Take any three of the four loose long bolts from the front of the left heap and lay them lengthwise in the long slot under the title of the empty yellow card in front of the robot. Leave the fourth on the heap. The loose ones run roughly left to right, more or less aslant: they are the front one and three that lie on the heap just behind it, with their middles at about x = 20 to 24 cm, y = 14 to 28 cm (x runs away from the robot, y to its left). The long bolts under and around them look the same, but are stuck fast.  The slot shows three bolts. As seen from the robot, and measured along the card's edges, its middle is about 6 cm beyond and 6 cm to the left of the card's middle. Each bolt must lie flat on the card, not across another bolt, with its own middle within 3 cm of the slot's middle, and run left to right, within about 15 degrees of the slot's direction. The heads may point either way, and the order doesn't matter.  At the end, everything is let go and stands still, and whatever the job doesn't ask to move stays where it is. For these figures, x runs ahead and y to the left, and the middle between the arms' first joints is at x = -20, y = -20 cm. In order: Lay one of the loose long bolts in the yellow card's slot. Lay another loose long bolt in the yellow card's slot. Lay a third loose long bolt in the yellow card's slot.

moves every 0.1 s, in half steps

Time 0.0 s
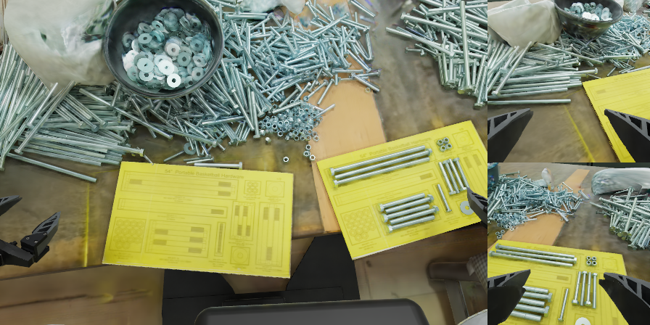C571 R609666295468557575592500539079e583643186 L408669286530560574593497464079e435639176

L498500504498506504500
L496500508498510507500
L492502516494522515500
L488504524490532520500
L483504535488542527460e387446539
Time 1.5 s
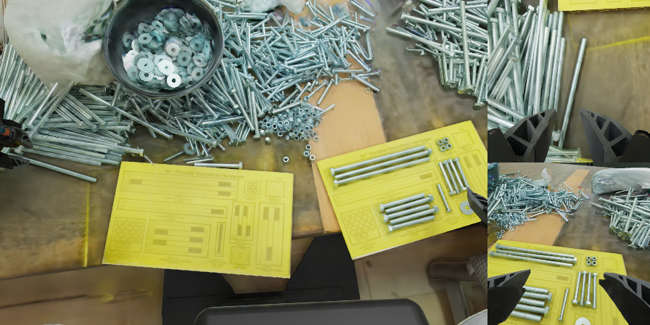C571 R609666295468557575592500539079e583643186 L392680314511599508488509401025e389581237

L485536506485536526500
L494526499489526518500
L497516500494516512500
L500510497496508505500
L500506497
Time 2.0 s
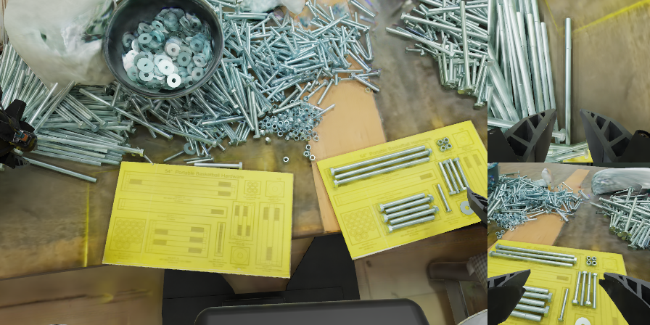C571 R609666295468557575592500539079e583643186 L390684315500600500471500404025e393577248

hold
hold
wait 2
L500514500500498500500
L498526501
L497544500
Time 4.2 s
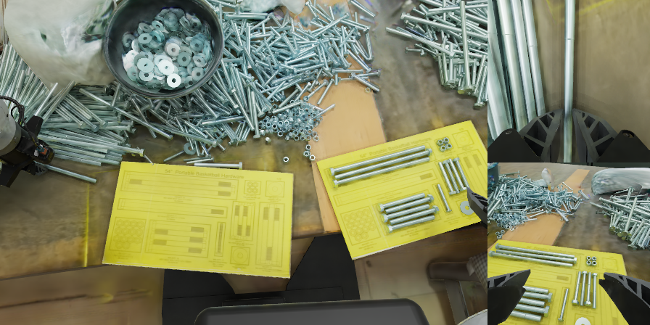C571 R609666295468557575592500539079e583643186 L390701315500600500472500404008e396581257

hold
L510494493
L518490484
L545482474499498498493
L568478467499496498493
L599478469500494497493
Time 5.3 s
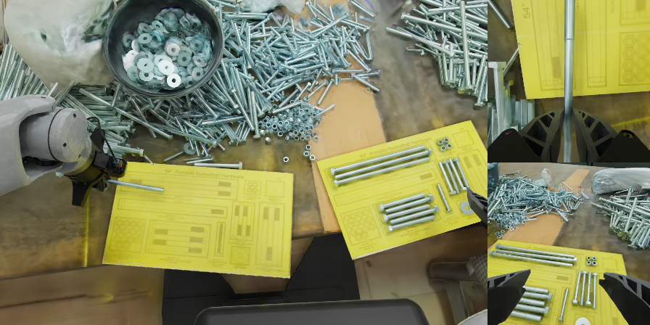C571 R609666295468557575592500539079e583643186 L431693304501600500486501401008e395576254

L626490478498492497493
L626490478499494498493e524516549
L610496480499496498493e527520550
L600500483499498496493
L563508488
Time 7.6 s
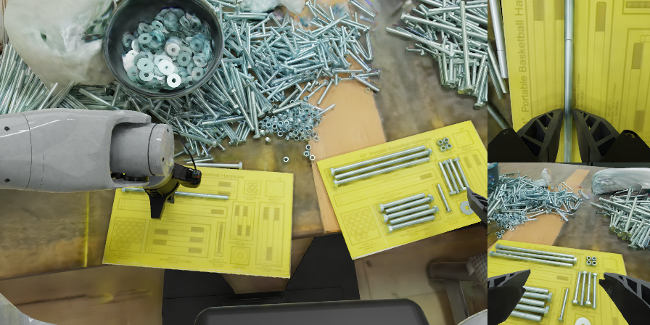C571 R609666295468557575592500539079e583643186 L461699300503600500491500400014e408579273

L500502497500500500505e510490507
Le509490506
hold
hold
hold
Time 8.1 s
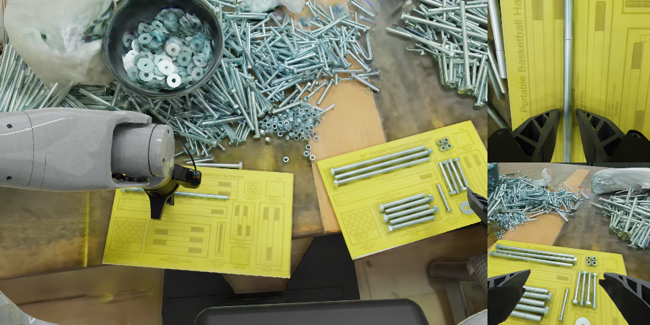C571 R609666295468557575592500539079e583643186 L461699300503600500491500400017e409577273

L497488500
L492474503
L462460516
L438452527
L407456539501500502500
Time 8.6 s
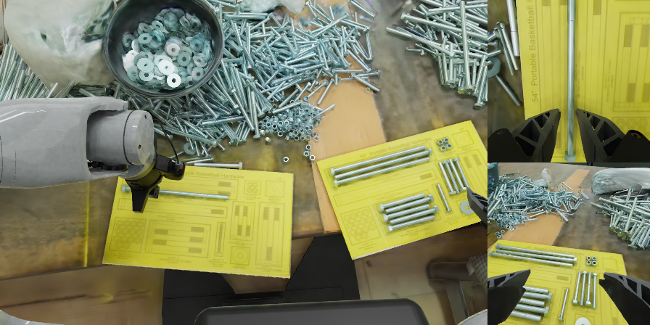C571 R609666295468557575592500539079e583643186 L452691302503600499490499400017e405572268

L389462548501502502500
L375472550502502503500
L375478550502504503500
L376484548502504503500
L375488550502504503500
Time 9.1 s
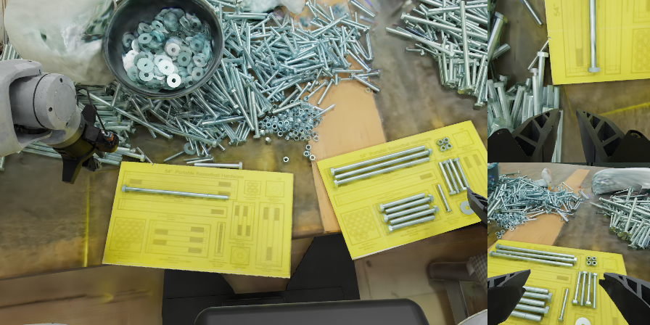C571 R609666295468557575592500539079e583643186 L423685314502600499484500401017e400568259

L376494548501504502500e487520490
L374498549502504503500e490528500
L391506541
L406510538501502502500
L438516524
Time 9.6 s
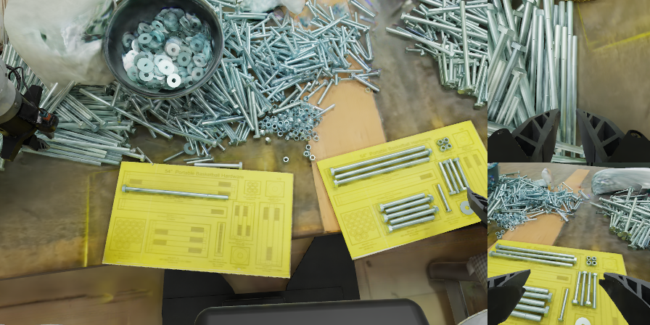C571 R609666295468557575592500539079e583643186 L397686323501600500480500402017e399573260

L464516515
L488510507
L496502505
L504498505
L502498503
L502498503
L502498503
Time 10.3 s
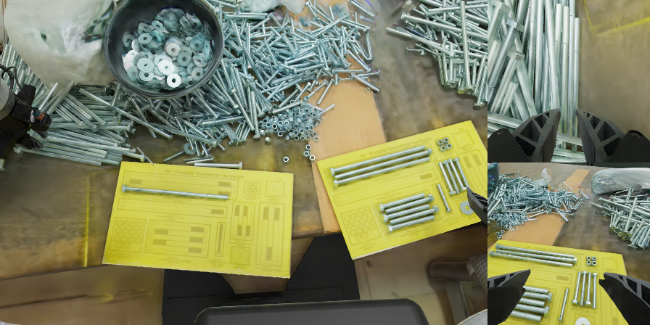C571 R609666295468557575592500539079e583643186 L392688325500600500481500402017e400575262

hold
hold
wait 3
L500514500
L502528499500502500500
L504544495
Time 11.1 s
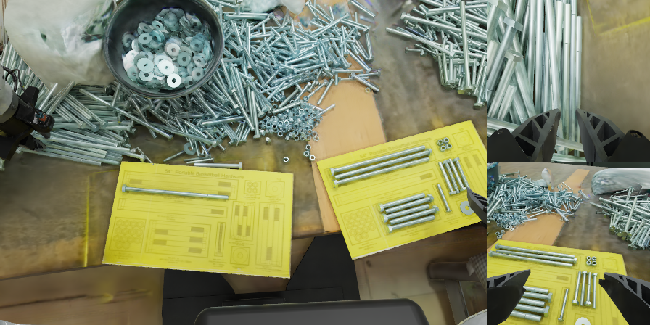C571 R609666295468557575592500539079e583643186 L393690325500600501480501402017e401576263

L502548496
L500538497
L500526497
L502518499
L502516499
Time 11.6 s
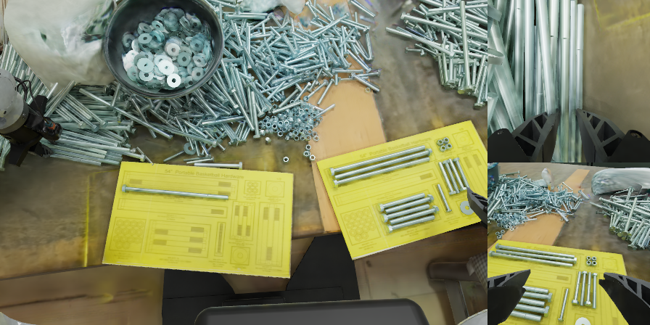C571 R609666295468557575592500539079e583643186 L393699325500600500480500402017e402580266

L502508499498500501484
L502502499500502500484
L502500499500500500493
L500502500500500500493e506494508
L499502498500500500493e506496508
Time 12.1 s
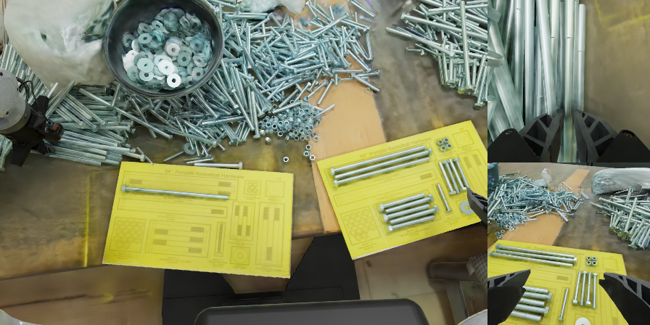C571 R609666295468557575592500539079e583643186 L393699325500600501479501402008e403580267

hold
hold
hold
hold
L513496490
L526490485
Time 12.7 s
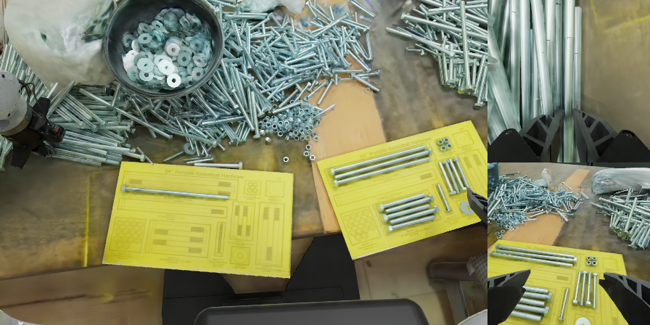C571 R609666295468557575592500539079e583643186 L395699324500600500479500402008e403579267

L562488476
L590490470
L621492468500498497493
L632490469500494497493
L641486475500494497493
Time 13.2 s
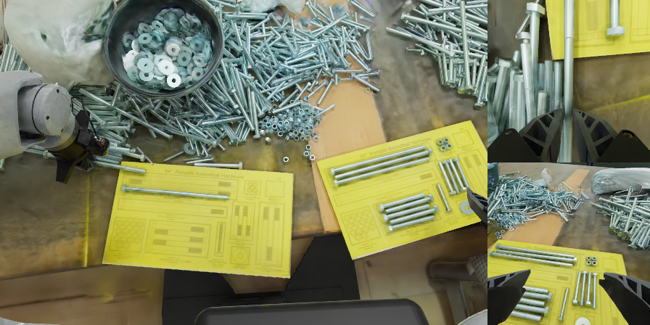C571 R609666295468557575592500539079e583643186 L420698316500600500484500401008e403574265

L642482477500494497493
L640478481500494497493e516502521
L639478479500496497493e520510527
L630482480500496497493
L617484483500496497493
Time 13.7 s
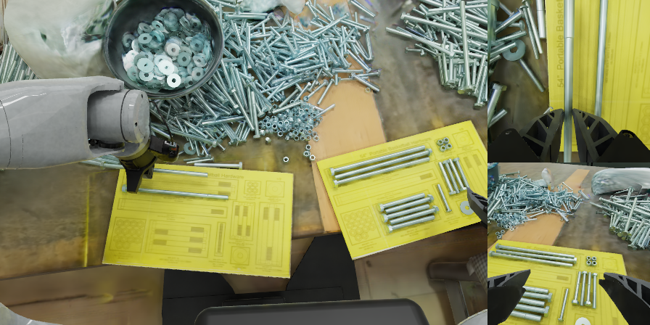C571 R609666295468557575592500539079e583643186 L453693310500600500491500400008e408574271

L582496489
L552506493
L522506496
L509500498
hold
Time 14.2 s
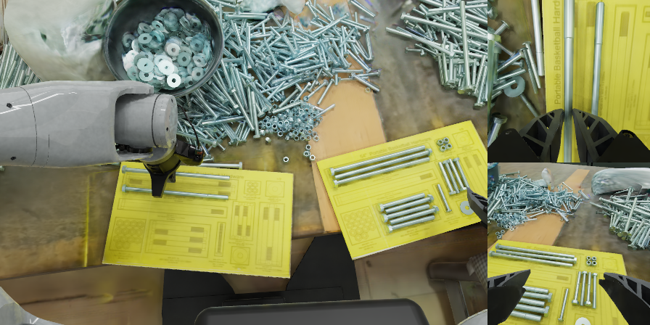C571 R609666295468557575592500539079e583643186 L462693308501600500491500400008e412576276

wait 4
L500510503
L500518503
L500526500
L499528498
L499522498e518500514
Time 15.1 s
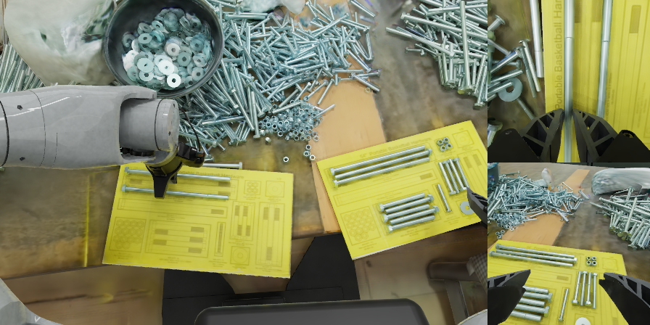C571 R609666295468557575592500539079e583643186 L462698309502600500492500400008e413578277

L500516497e521492514
L496508501500500503514
L496504501500500503508
L497502500500500500505
hold
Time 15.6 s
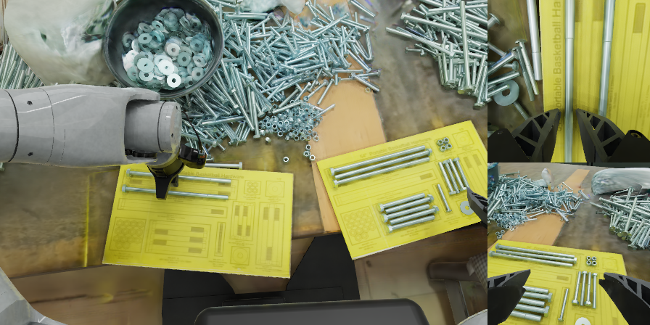C571 R609666295468557575592500539079e583643186 L462699309501600500492500400017e415576279

hold
hold
L496486501
L492468503
L466444521501502502500
L439430533501506502500
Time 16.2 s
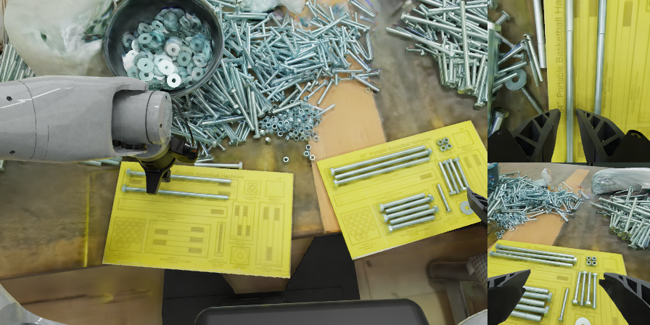C571 R609666295468557575592500539079e583643186 L458691311501600499489499401017e413572275

L408434551503508500500
L387446562503508500500
L384468562501506502500
L395484556501506502500
L427504537501504502500
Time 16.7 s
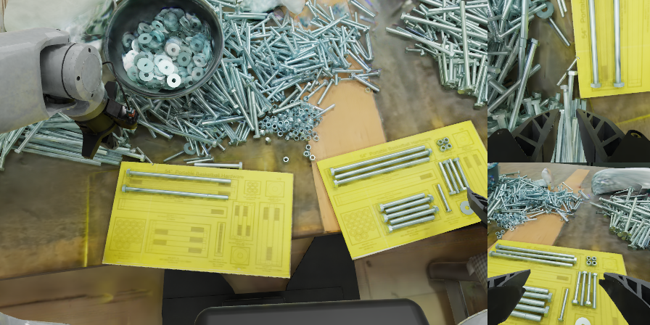C571 R609666295468557575592500539079e583643186 L433682324501600500481500402017e408566268

L456516521
L484516505
L493506500
hold
hold
L512504493498504501500
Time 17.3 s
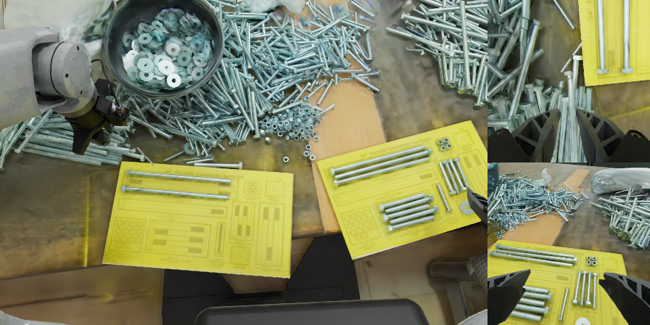C571 R609666295468557575592500539079e583643186 L429684326500600500480500402017e408567269

L524508489
L546524481500506500500
L559536476500508500500
L545538477497508500500
L525532486
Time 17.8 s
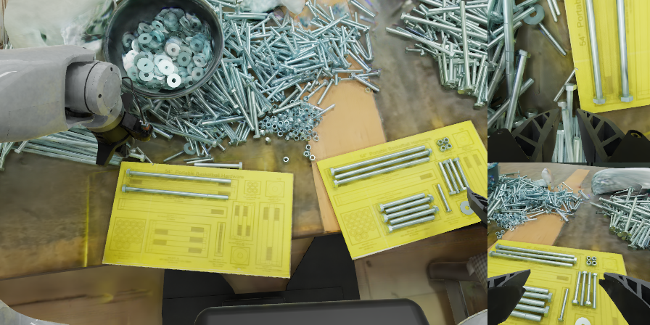C571 R609666295468557575592500539079e583643186 L439691321500600500475500403017e411569272

L508518494
L503506498
hold
hold
L503510500
L503520500
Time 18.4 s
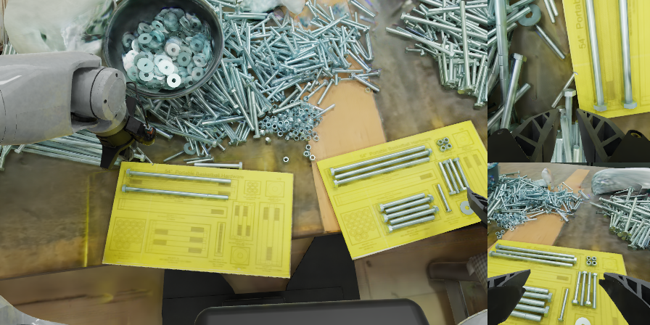C571 R609666295468557575592500539079e583643186 L440693321500600500475500403017e411571274

L500524500
L500524500
L503522500
L503520500
L502516499
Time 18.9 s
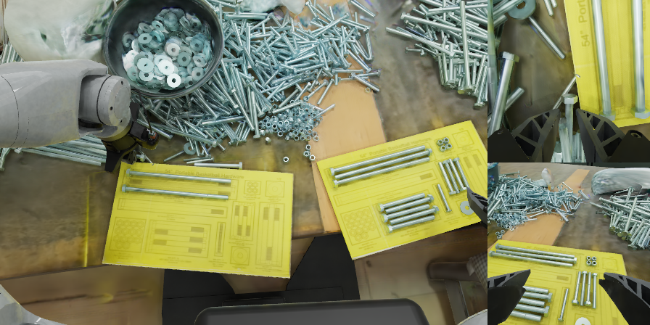C571 R609666295468557575592500539079e583643186 L440699321500600500475500403017e412574276

L502512499
L503506500502502499484
L501502502502502499484
L501500502500500500492
L501500502500500500492e508494504
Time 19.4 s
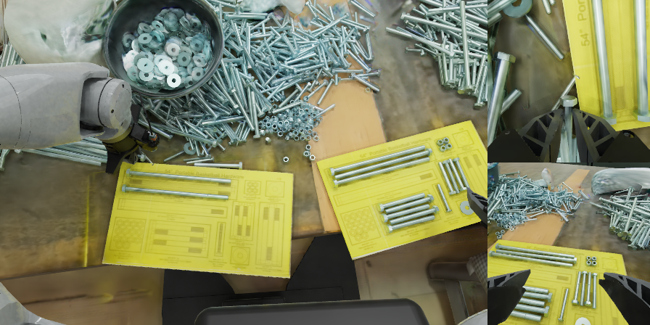C571 R609666295468557575592500539079e583643186 L440700321500600500475500403009e413575276

L501500502500500500492
hold
L501494502500500497492
L503488500501500494492
L513482498500500493492
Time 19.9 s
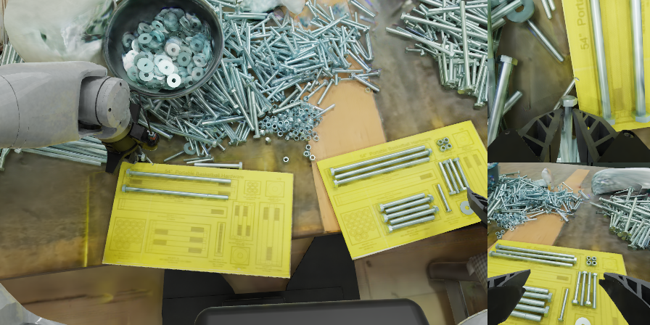C571 R609666295468557575592500539079e583643186 L441699321502600499475500403009e413574276

L524482495498500494492
L549484489498502494492
L566486485499502496492
L590490480499502496492
L604492475
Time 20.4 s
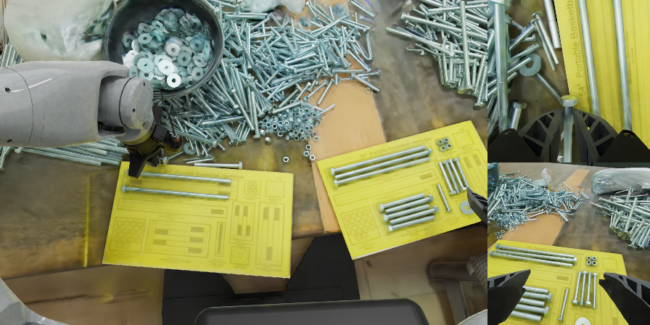C571 R609666295468557575592500539079e583643186 L456696317506600498475500403009e416573278

L606494468499502496492
L603494468
L582496474
L568494477
L541496485
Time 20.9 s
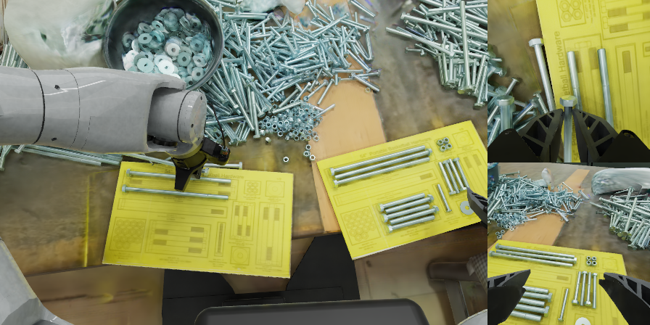C571 R609666295468557575592500539079e583643186 L477695311507600498475500403009e423574283

L526496488
L509498496e515490506
L504500499e514490505
L497500502
hold
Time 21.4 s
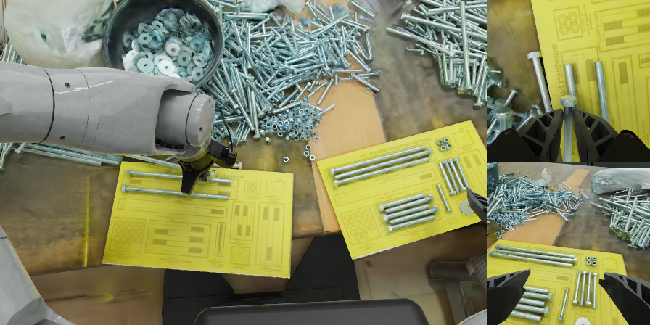C571 R609666295468557575592500539079e583643186 L479694309508600498475500403009e425573284

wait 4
L506490498501498502492
L509482496501494502492
L529470486502488503492
L542464476501482504492
L549488469500484503492
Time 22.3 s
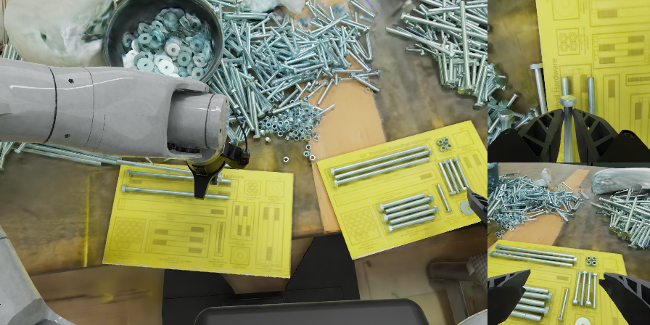C571 R609666295468557575592500539079e583643186 L485689306504600499486500401009e426572285

L546516468502486503492e533514521
L529530471498492501492e537508520
L508530487500496503492
L496532498
L496532495e528500511
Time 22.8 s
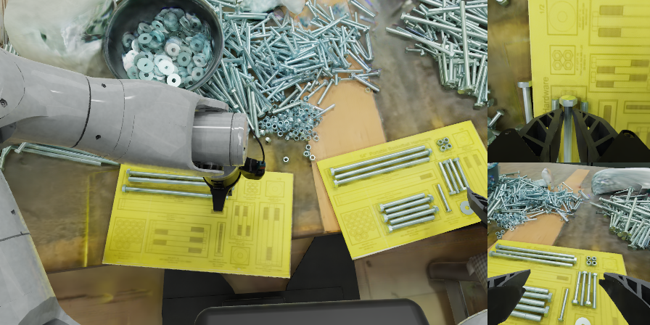C571 R609666295468557575592500539079e583643186 L490696302503600500492500400009e432575288

L498526497e533490511
L492516503
L497508502500500500514
L500504500500500500508
Le517490502
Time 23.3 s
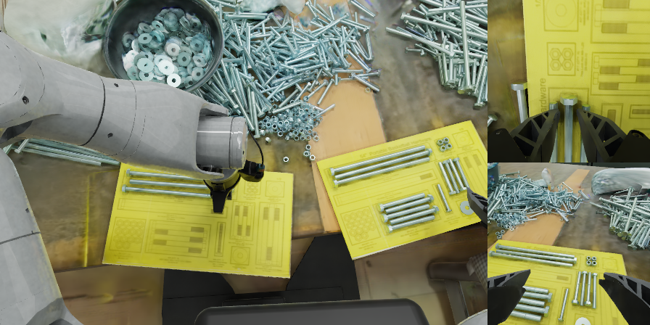C571 R609666295468557575592500539079e583643186 L490699302503600500492500400017e436574289

Le517488502
L497500502
hold
hold
L500486500
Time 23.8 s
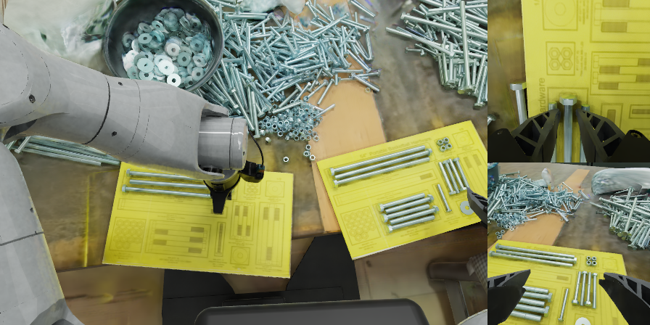C571 R609666295468557575592500539079e583643186 L489698302503600500492500400017e437572289

L500472500
L500438503500500500540
L501410502500500500540
L502398506502502499529
L504398505502502499510
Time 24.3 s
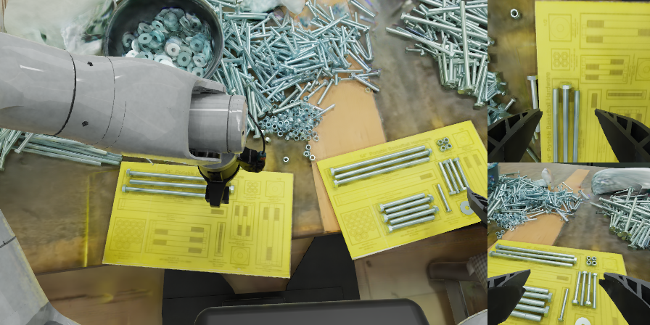C571 R609666295468557575592500539079e583643186 L489680301503600498492499400059e434560284

L502424506
L502450506
L498478501
L501492502e508486494
Le508490497
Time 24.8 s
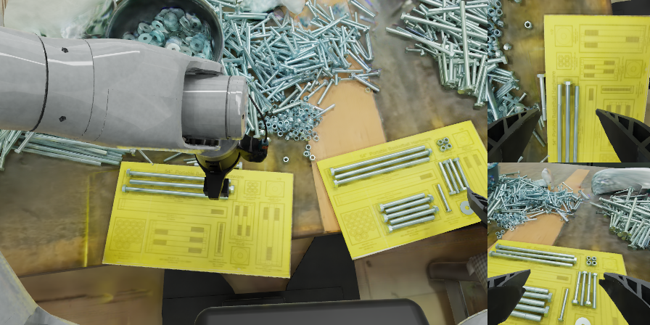C571 R609666295468557575592500539079e583643186 L489671302503600499492499400060e433553279

hold
hold
hold
hold
hold
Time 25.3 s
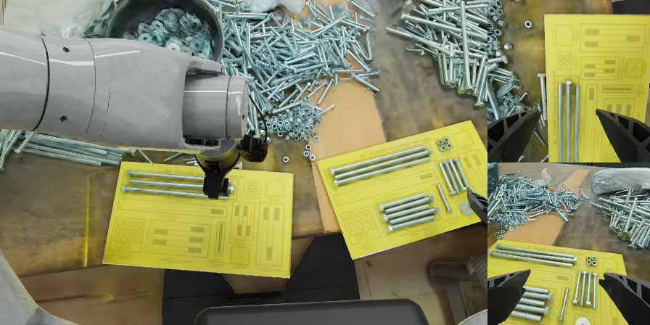C571 R609666295468557575592500539079e583643186 L489671302503600500492500400060e434553279

hold
hold
hold
hold
hold
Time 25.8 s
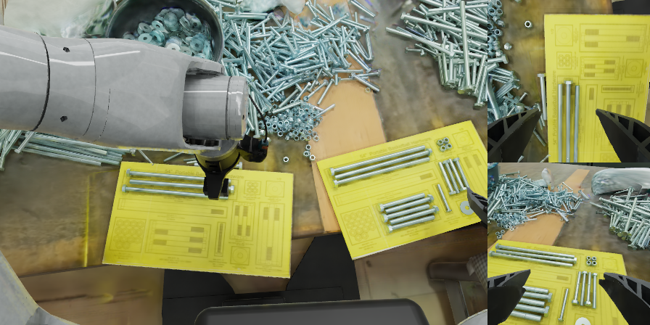C571 R609666295468557575592500539079e583643186 L489671302503600499492500400060e434553279

hold
hold
hold
hold
hold
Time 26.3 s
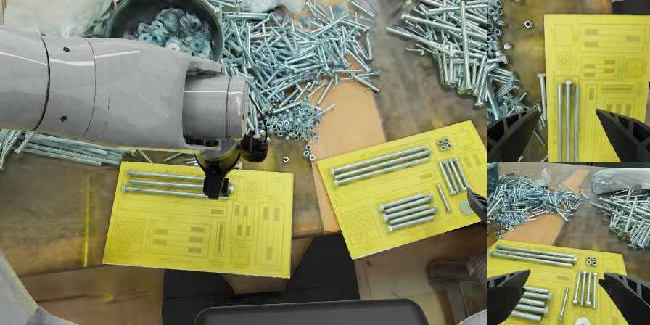C571 R609666295468557575592500539079e583643186 L489671302503600499492500400060e434553279

done
